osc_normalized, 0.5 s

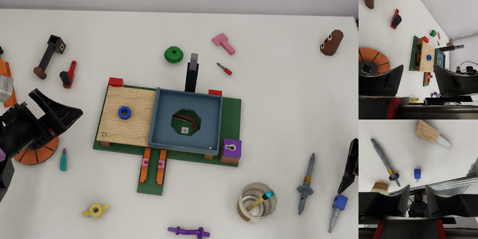R 205 -402 70, -12 6 -99, -46 -89 0, 47. L 356 245 113, 81 -40 -44, 5 -69 72, 91. Camera -12 22 863, 44 -4 -90, -1 -100 4

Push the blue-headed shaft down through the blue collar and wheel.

[-0.025, 0.022, -0.139, -0.008, -0.015, 0.016, -0.01, -0.002, -0.001, -0.003, -0.004, 0.000, -0.007, -1.00]
